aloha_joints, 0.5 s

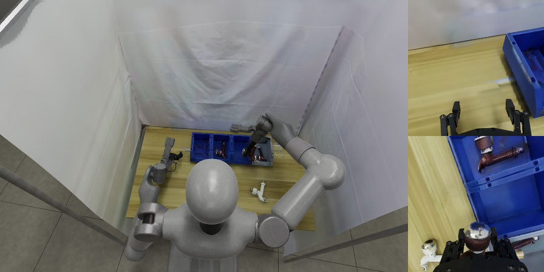R joints 117 40 -130 -83 58 40 60, 462 -190 152, -4 22 -98, 96 -27 -10, 39. L joints 7 20 4 -126 -29 61 10, 458 218 89, 80 -12 -58, -15 -99 0, 70. Camera -190 33 1282, 55 1 -84, 7 -100 3
[0.125, 0.354, 0.064, -2.195, -0.501, 1.058, 0.179, 1.00, 2.038, 0.706, -2.274, -1.442, 1.014, 0.698, 1.055, 0.56]

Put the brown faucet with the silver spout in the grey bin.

[0.125, 0.354, 0.064, -2.195, -0.501, 1.058, 0.179, 1.00, 1.953, 0.649, -2.281, -1.137, 0.931, 0.567, 1.269, 0.38]
